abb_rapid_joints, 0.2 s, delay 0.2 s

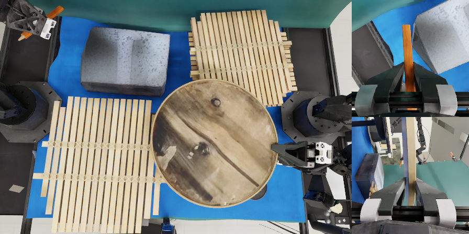R joints 79 -9 69 83 -96 -119, -125 -237 237, 14 98 16, -1 -16 99, 10. L joints 50 -42 38 7 71 -13, 183 346 252, 37 -17 -91, -47 -88 -2, 11. Camera -184 28 791, 23 -5 -97, 2 -100 5
T_ROB_R: MoveAbsJ [78.6,-8.7,69.2,82.6,-96.0,-118.9], vmax, fine, tool0;
T_ROB_R: g_MoveTo 9.5;
T_ROB_L: MoveAbsJ [49.7,-42.0,38.3,6.7,70.8,-12.8], vmax, fine, tool0;
T_ROB_L: g_MoveTo 11.3;

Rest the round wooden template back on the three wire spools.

T_ROB_R: MoveAbsJ [100.0,1.2,75.9,95.2,-103.8,-102.7], vmax, fine, tool0;
T_ROB_R: g_MoveTo 0.0;
T_ROB_L: MoveAbsJ [84.7,-35.5,48.6,-1.3,56.5,3.5], vmax, fine, tool0;
T_ROB_L: g_MoveTo 0.0;
